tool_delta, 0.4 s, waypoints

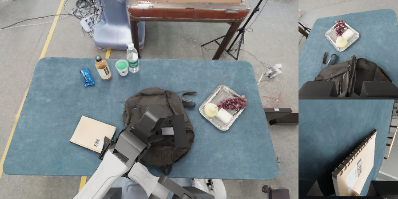R -215 857 132, -71 56 42, -52 -83 22, 26. L 77 613 137, 71 65 27, 12 27 -96, 8. Camera 878, 0 92 38, 100 0 0

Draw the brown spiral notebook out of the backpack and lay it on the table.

R498502504501494495501 L500500500500500500495
